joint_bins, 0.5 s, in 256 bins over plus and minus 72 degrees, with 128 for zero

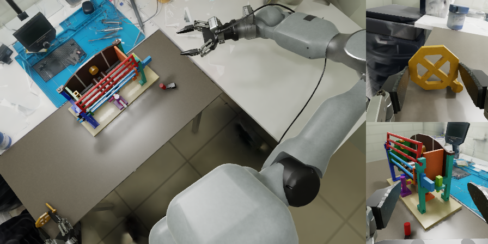R joints -114 -23 50 85 102 28 -59, 529 -236 212, 40 90 -17, 91 -41 0, 80. L joints -49 61 127 -127 -51 -20 -13, 300 464 35, 92 31 -23, 36 -91 20, 57. Camera 98 34 1074, 22 -14 -96, -55 -84 0

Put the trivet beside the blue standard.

128 128 128 128 128 128 128 203 120 124 134 125 179 129 113 43
